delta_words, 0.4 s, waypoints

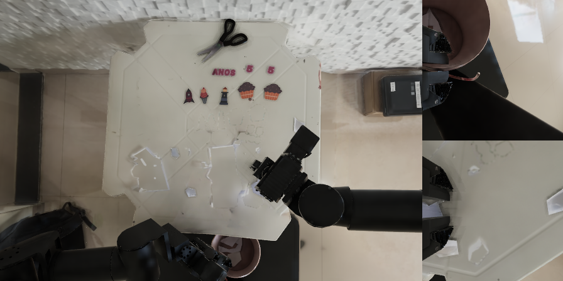R 103 882 -30, 0 100 0, 78 0 -62, 23. L -17 931 -312, 47 72 -51, -56 -20 -80, 10. Camera 895, -5 100 7, 100 5 0

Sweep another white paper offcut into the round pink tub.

R left 22 near 25 ccw 8 open 1 L right 0 tipaway 0 close 10
